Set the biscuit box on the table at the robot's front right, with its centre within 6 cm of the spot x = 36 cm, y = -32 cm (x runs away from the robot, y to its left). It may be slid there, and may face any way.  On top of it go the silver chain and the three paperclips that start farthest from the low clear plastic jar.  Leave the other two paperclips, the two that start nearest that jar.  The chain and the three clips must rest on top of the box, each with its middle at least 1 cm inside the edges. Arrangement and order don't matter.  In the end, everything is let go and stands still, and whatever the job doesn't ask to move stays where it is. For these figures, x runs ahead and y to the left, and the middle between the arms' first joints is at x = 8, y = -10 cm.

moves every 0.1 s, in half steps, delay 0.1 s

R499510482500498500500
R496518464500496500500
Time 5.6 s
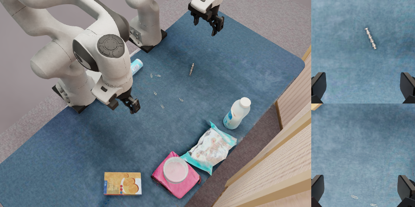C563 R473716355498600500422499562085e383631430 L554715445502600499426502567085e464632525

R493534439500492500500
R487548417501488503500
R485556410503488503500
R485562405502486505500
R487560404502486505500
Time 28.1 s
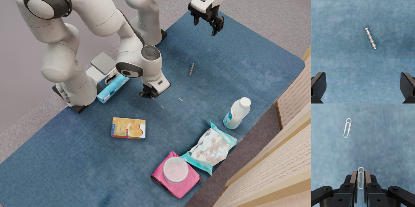C563 R495779396499600501428500431007e428625405 L554715445502600499426502567085e464632525

R470470404499482497493
R470468405499482497493
R477472430498486499493
R475476429496486498493
R475480425496482498493
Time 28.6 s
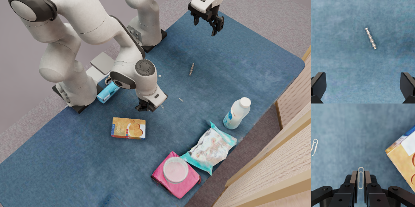C563 R491775380499600501434501425007e424624402 L554715445502600499426502567085e464632525

R474482416496482498493
R476484427496484498493
R482502443496488498493
R491516459497490501493
R496528468497492501493
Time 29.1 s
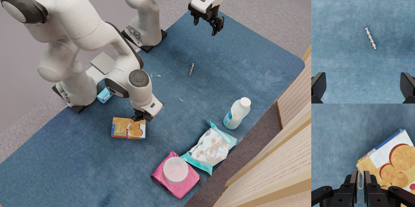C563 R487775369500600501440501420007e423624399 L554715445502600499426502567085e464632525

R499534471496494500493
R501538470
R502536473
R502530473498498499493
R504526474
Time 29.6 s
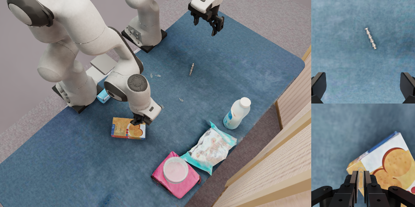C563 R486780367499600501442500418007e427625398 L554715445502600499426502567085e464632525

R505518476
R508518480
R509520484
R509518484
R510514487
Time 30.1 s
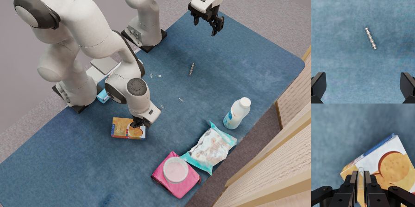C563 R485782365500600501443501418007e431626397 L554715445502600499426502567085e464632525

R511510489
R511506489
R510506491
R510506491
R509506493
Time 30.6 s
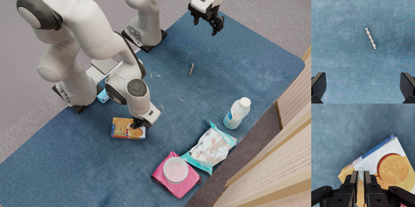C563 R486783365500600501443500418007e433627396 L554715445502600499426502567085e464632525

R507504494
R504504495
hold
hold
hold
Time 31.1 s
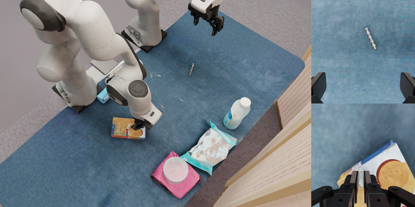C563 R487784364500600500443500418007e435627396 L554715445502600499426502567085e464632525

hold
R499496502
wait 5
R499496502500498500514
R499496502500498500514
R499494502500498500514
R499492502500500500506
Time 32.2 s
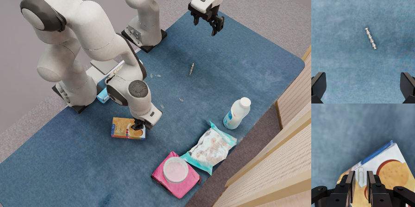C563 R487784364500600500443500418021e434627396 L554715445502600499426502567085e464632525

R498466504
R499440508
R503432536500496500508
R506430559500496500508
R506442576500496500508
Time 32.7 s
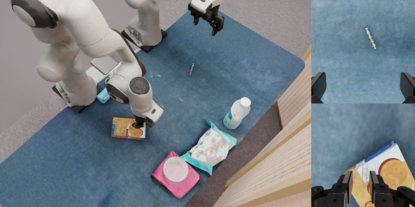C563 R489777366500600500446500416028e427625398 L554715445502600499426502567085e464632525

R506464596500494500500
R507484604499492502500
R507496609499492502500
R500502578
R503502577498496504500
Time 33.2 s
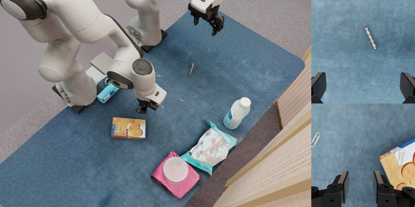C563 R492772382501600500452501413029e419623403 L554715445502600499426502567085e464632525

R504502580499496502500
R510500593499494502500
R504500575
R506500580500498500500
R507500583502498501500
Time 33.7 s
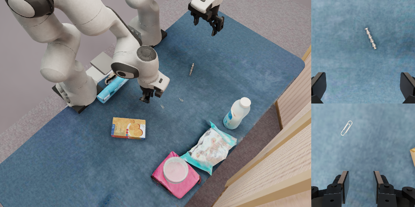C563 R494772394500600500457500410029e419623405 L554715445502600499426502567085e464632525

R511502595502496501500
R508502575
R511502578499498502500
R516504582499498502500
R520506593501498503500
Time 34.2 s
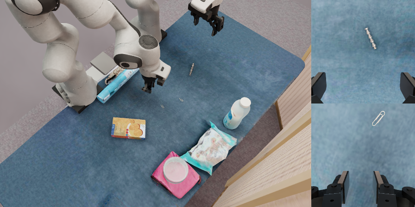C563 R496772409501600499462500407029e420623408 L554715445502600499426502567085e464632525

R515508573
R516518578500500504500
R517526580500498504500
R518532587500498504500
R516532576
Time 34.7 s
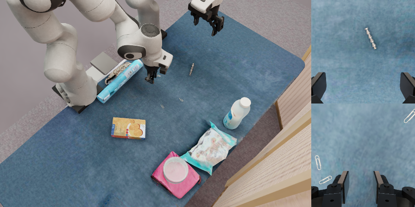C563 R499772422502600500467500406029e422624410 L554715445502600499426502567085e464632525

R516538565500500504500
R515540554
R513542547501500503500
R513540542
R511536537
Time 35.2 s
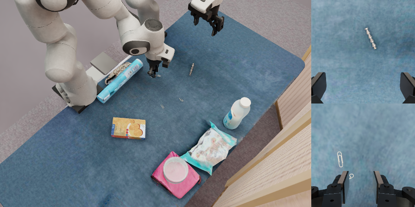C563 R500776431501600501469501405029e429625412 L554715445502600499426502567085e464632525

R510532532
R509528530
R510526528497502501500
R508526527
R508526527
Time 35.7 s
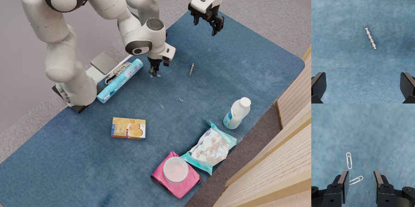C563 R501778435501600501469501405029e434627413 L554715445502600499426502567085e464632525

R505522524
R506520518
R505518513
R504516510
R504516510
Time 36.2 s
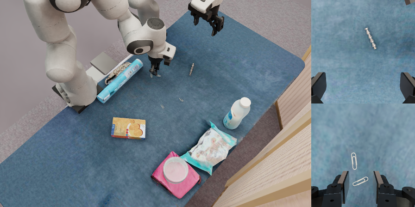C563 R502779437500600501470501405029e436627414 L554715445502600499426502567085e464632525

R504514510
R503514510
R502512505
R502506501
R503502497
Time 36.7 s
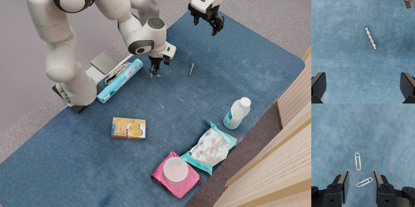C563 R502782438500600500469500405029e438628414 L554715445502600499426502567085e464632525

R502498496
R502496496
R498496499
R498496499
R498496499
R498496499
R498496499
R498496499
R498496499
R504512502500490500500
R509526504500484500500
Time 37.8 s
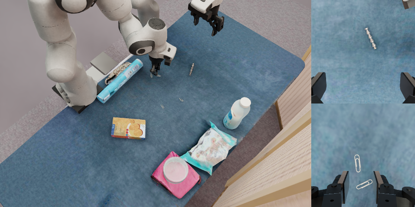C563 R502782438500600500469500405029e440629415 L554715445502600499426502567085e464632525

R512536503500482500500
R514544503501482503500
R514542503501486503500
R512540503501488503500
R510538502501492503500
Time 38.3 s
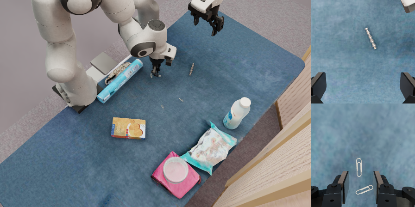C563 R503786438501600499476499403029e443630415 L554715445502600499426502567085e464632525

R508534501501494503500
R507530503
R507526503
R507522503
R506520502
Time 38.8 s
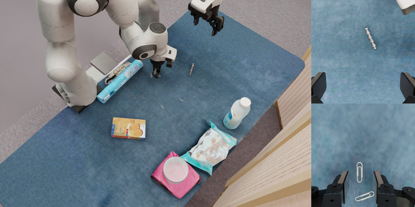C563 R504789439500600499477499403029e447632416 L554715445502600499426502567085e464632525

R506520500
R506518500
R506518500
R506518502
R506518502
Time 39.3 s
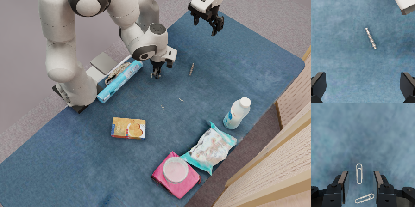C563 R504790438500600499478499403029e448633416 L554715445502600499426502567085e464632525

R506516502
R506516502
R506514502
R506514502
R506512502
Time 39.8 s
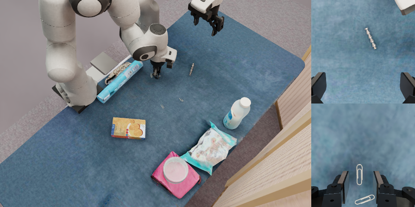C563 R504791439500600499478500402029e449633416 L554715445502600499426502567085e464632525

R504510502
R502506501
hold
hold
R503500499500498500471
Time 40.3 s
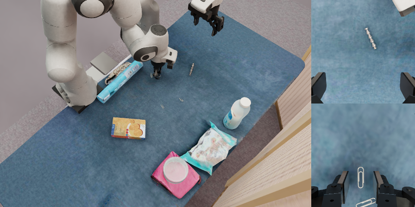C563 R504792439500600500478500402029e450634416 L554715445502600499426502567085e464632525

R503500499500498500471
R503500499500498500471
R498502499500498500486
R497490501500498500493
R497478501500498500493
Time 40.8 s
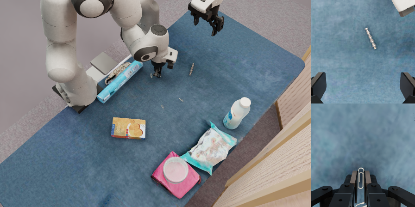C563 R505791439500600499478499402007e449633416 L554715445502600499426502567085e464632525

R490442483500498500493
R482406465
R482408465
R480422466
R474448474
R469472485
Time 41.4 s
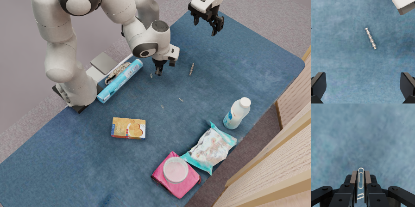C563 R506782435501600499480500402007e442630414 L554715445502600499426502567085e464632525

R471484490
R475486492
R482484491
R489484489
R494486493
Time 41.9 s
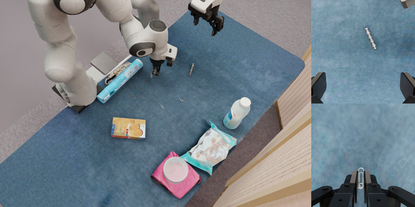C563 R503781434500600500479500402007e438628413 L554715445502600499426502567085e464632525

R499492497
hold
R501504503
R501506503
R501506503
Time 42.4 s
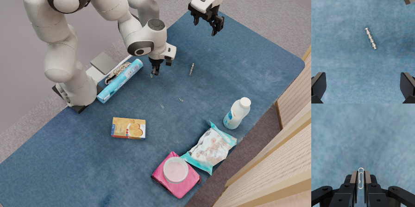C563 R502779434500600499479499402007e435627413 L554715445502600499426502567085e464632525

R503506503
R503506503
R503506503
R503506503
R503506503
R503506503
R504504502
R506502502
R507500503
R506500502
R504500502
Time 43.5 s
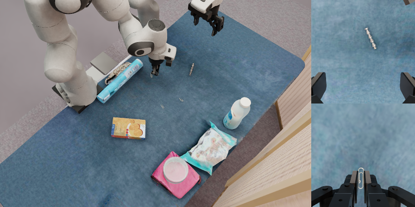C563 R502780434500600499479499402007e436627413 L554715445502600499426502567085e464632525

hold
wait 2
R493496480500506500493
R484494461500510500493
R473490433500516500493
R461486411500518500493
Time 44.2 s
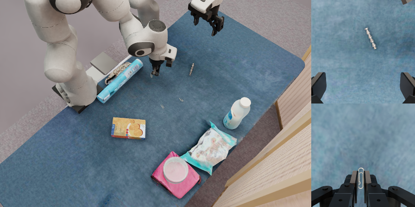C563 R502780432499600500475500403007e436627412 L554715445502600499426502567085e464632525

R456480402499520497493
R451474398499520497493
R449470399498520495493
R449468399498520495493
R459472427498516495493
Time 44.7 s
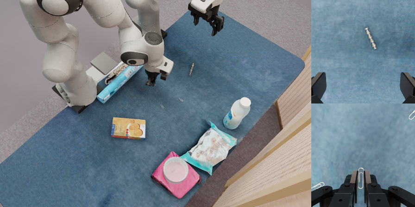C563 R496779415498600500462500407007e431626409 L554715445502600499426502567085e464632525

R466474425499516497493
R472474421499518497493
R473476407499520497493
R466476398498522499493
R461474395498520499493
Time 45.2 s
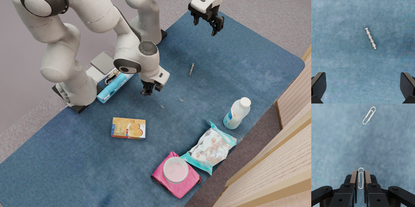C563 R494777400500600500451500413007e425624406 L554715445502600499426502567085e464632525

R457474398500520500493
R462476430498512499493
R456476432497512501493
R450478432497514501493
R444476421497516501493
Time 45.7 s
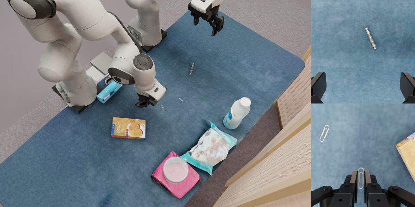C563 R490775385500600501441501420007e422624404 L554715445502600499426502567085e464632525

R450478438497512501493
R443482438497512501493
R437484437499512502493
R432486433499514502493
R440488447499510502493
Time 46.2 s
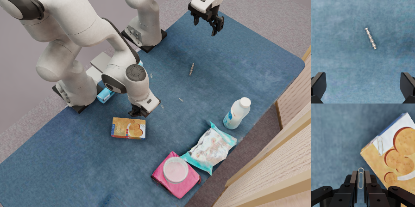C563 R483774372500600501432501427007e418623402 L554715445502600499426502567085e464632525

R450504464498506499493
R460518481498504499493
R466528488
R470534490
R472534489499500502493
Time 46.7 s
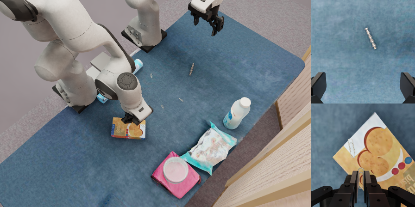C563 R478777366501600500428501430007e418624400 L554715445502600499426502567085e464632525

R477532488
R480528490
R482524491499502502493
R486516492
R490516494
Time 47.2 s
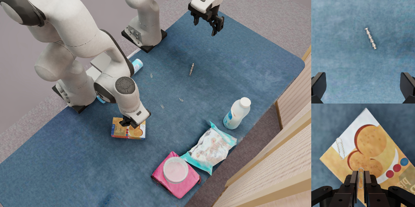C563 R476781365500600500428500430007e424625397 L554715445502600499426502567085e464632525

R492516494
R493514495
R494510498
R494506498
R496504498
